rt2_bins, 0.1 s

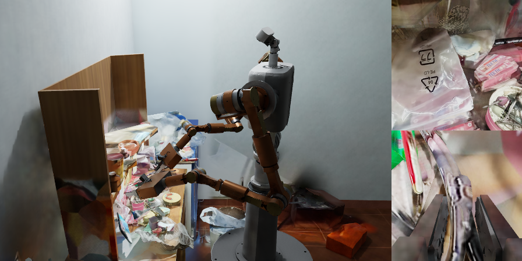R 523 65 35, 55 44 -71, 64 -77 3, 15. L 419 469 150, 93 2 -37, 1 -100 -1, 84. Camera -334 1658 920, 35 -87 -34, -93 -37 0

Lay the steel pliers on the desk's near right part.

0 128 128 129 128 128 128 239 128 128 128 128 128 128 1
